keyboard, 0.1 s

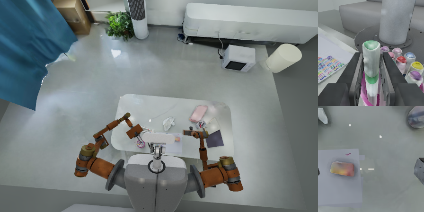R 309 1356 223, 2 96 27, 100 0 -8, 84. L -184 1444 152, 57 26 -78, -81 1 -59, 12. Camera 1591, 1 94 34, 100 -1 0

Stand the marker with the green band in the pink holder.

L> z14
